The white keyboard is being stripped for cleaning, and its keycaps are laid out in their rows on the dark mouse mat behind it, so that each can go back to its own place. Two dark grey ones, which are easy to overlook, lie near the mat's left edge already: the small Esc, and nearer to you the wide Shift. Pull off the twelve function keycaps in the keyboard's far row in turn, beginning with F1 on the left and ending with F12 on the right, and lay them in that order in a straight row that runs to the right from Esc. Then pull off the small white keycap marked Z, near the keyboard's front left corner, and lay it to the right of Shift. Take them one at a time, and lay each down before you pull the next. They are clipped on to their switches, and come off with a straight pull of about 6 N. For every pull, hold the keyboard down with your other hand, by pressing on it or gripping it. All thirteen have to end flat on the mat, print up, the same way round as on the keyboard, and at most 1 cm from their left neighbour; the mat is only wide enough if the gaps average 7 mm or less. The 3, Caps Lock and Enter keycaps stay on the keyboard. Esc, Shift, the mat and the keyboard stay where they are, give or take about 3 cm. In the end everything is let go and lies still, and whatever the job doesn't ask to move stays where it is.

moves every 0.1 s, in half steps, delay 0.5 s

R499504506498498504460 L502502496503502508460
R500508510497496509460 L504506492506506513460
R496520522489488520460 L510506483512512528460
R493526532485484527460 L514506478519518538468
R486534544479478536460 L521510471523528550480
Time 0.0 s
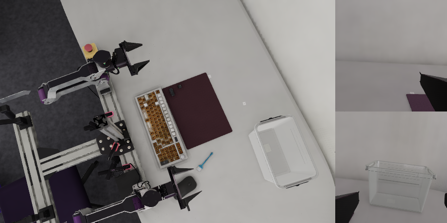C575 R529747241595501531531489406089 L475747381593503537537494407088

R482540551474474540471 L523518467524532556493
R473546555470470545489 L528524463525540563500
R467552557465466548500 L531526457527550567500
R458554556461462549500 L534530457524556566500
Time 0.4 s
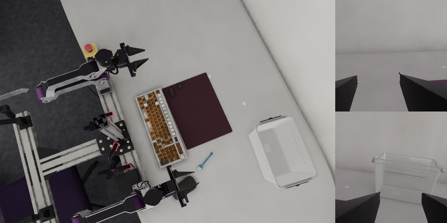C575 R528750245593511536537488408037 L476750379594514533532506405038

R454554554459462550500 L534534454520562564500
R448550548458464549500 L534538454515564560500
R446548542456464545500 L532540456513566557500
R446542535457464540500 L532542458508564550500
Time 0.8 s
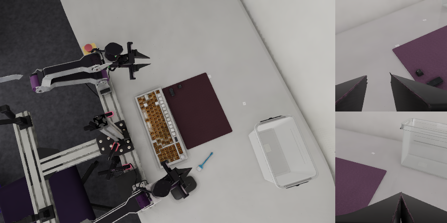C575 R523759254577542547557485419000 L480755373588546516500532405025

R450538530460466537500 L530542459502560545500
R457532522467472530500 L524538464499550537500
R464526518471478525500 L520534469499544530500
R474518511478484518500 L516524477498532521500
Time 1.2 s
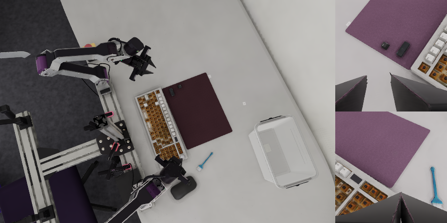C575 R513769263546576547580488441000 L485762364563578492447535423025

R482510510484488511500 L513516484496520512500
R492504506492494506500 L509506492499510506500
R501500504 L507500495
L505496497
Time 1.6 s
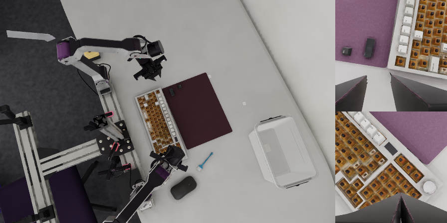C575 R504776267517593532592496461000 L488770357532591475414517452025

R504498502 L505494497
R504498502 L503494498
R504496502 L504494499
L504496499
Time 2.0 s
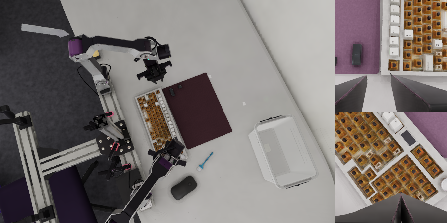C575 R500778268509597525595500468000 L490773355521593471408508462025

L502498499
hold
hold
hold
R500506500 L501506494
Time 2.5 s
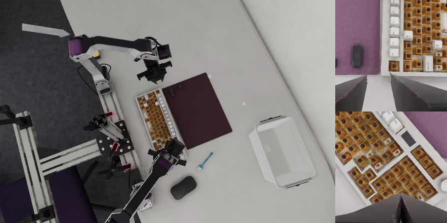C575 R500778269508597525595500468000 L490773354521593470408509462025

R500512500 L499512488
R503524500 L496526476500502500500
R503536498 L490540468
R502544496498502501500 L481556462498504504500
R499548496 L478560462499504506500
R498546494 L478560469500504507500
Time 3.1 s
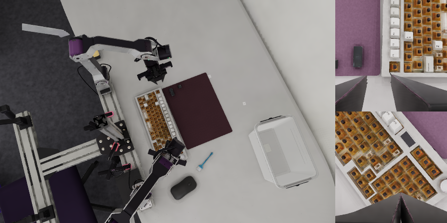C575 R501778269509596525595500468000 L491772354521593471408510463025

R498544494 L480556475499504506500
R498538494 L484550487499500506500
R497534495 L484546494500500507500
R497528495 L486538498499500506500
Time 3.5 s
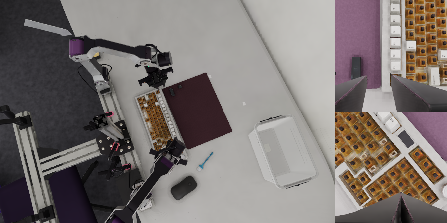C575 R502784270510596526595499468000 L492778348524593470407512464025

R497524495 L487534499
R497518495 L486528500
R497516495 L486524500
R497510495 L486518500
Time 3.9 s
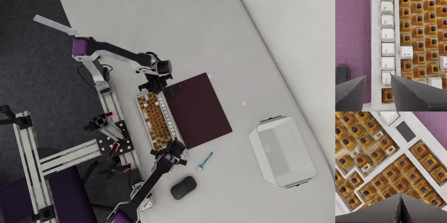C575 R502790270509596525595499467000 L491785344523593470407512466025

R498506497 L487514499
R498504497 L488512501
R498504497 L488510501
R498504497 L488510501
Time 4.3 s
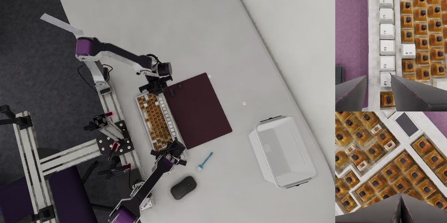C575 R502794269509596525595500467000 L491789344523593470407512466025

R499502498 L487510499
L490508500
L493504500
hold
hold
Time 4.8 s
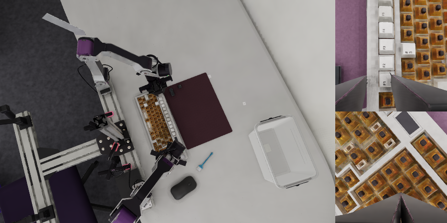C575 R502795269509596525595500467000 L491790344522593470407511466025

hold
hold
R499504498
R499508498
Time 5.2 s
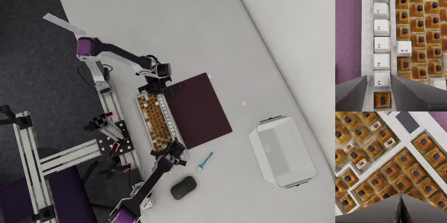C575 R502795269509596525595500467000 L490791344521593470406510466025

R499510498
R499508498
R497508500
R497508500
R499508498
R499506498
R499504498
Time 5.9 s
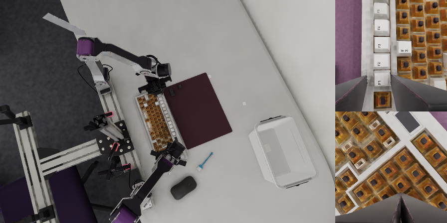C575 R502795269509596525595499467000 L490791344521593470406510466025

R497504500
R497502500
L497500500500500500476
L497500500500500500476
L500500500500500500488
L500500500500500500488
R499504498 L499494498500500500488
R499504498 L499488498
R499506498 L500476500
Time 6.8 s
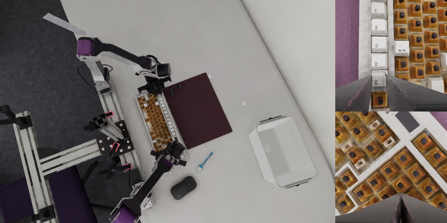C575 R502795269509596525595499467000 L489791344520593469406509466014

R499506498 L500466500
R499506498 L528468509500500503490
R499506498 L569472518498498501490
R499506498 L604492530498498504490
R499504498 L617510535496498508490
L617526538495496511490
R499502498 L610534536497496509490
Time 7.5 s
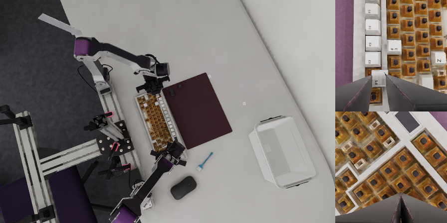C575 R502795269509596525595499467000 L487789344518593469406507466014

L584538527497498507490
L563536517
L534530510
L521522505
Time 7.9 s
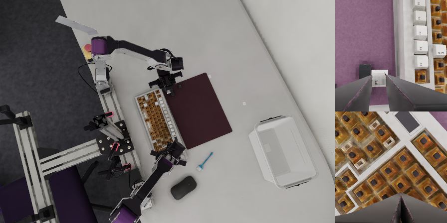C575 R502795269509596525595499467000 L504788349514593467406502465014

R499504498 L513512501
R499504498 L513506501
R499504498 L510502500
R499506498 L512500499
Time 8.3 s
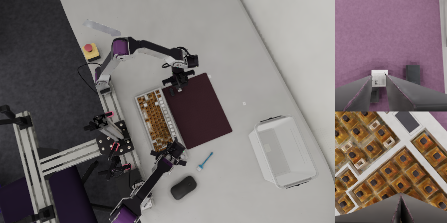C575 R502795269509596525595499467000 L516795354510594466407496463014

R499506498 L512500499
R499506498 L510500500
R499506498 L510502500
R499506498 L512500499
